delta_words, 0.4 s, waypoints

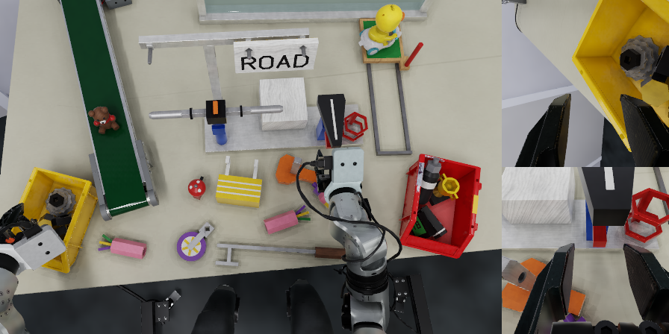R 153 744 245, -6 45 89, 100 0 6, 39. L -382 697 118, -8 60 79, 25 78 -57, 36. Camera 821, 0 96 28, 100 0 0

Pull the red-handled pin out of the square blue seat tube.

R right 1 down 18 away 32 tipnear 1 open 1 L open 1
